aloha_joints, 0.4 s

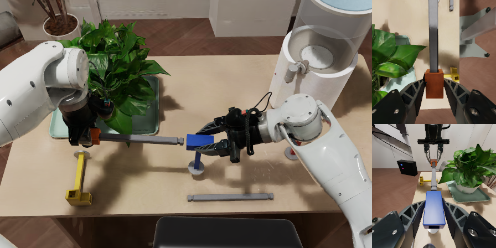R joints -55 -57 53 -86 20 19 67, 436 11 184, 0 89 -45, 100 0 -1, 34. L joints -3 -29 7 -91 -5 28 -83, 439 293 198, 1 -2 -100, -100 2 -1, 34. Camera -36 37 965, 56 2 -83, 3 -100 0
[-0.054, -0.515, 0.114, -1.588, -0.093, 0.488, -1.453, 0.41, -0.952, -0.987, 0.924, -1.501, 0.353, 0.335, 1.163, 0.41]

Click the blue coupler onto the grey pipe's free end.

[-0.054, -0.515, 0.114, -1.588, -0.093, 0.488, -1.452, 0.00, -0.943, -1.007, 0.913, -1.499, 0.346, 0.350, 1.155, 0.00]
